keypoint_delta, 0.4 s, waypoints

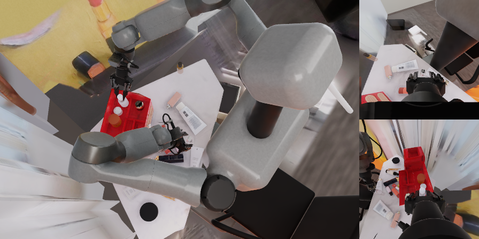R -253 1182 436, -18 86 -47, -94 0 35, 29. L 45 1296 273, 45 87 20, 41 0 -91, 51. Camera 1422, 0 96 27, 100 0 0

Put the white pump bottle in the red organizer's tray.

R500506500473501510527501490 L502507502498500506502499497
